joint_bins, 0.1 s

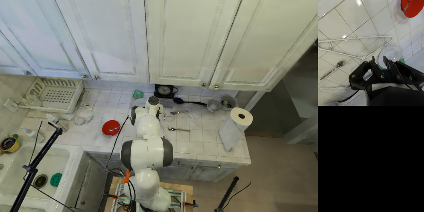R joints -16 5 23 -134 13 153 30, 563 86 148, 22 18 -96, 51 82 27, 32. Camera -102 -74 1291, 56 6 -82, 11 -99 0

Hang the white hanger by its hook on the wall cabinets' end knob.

128 133 125 131 123 127 129 98
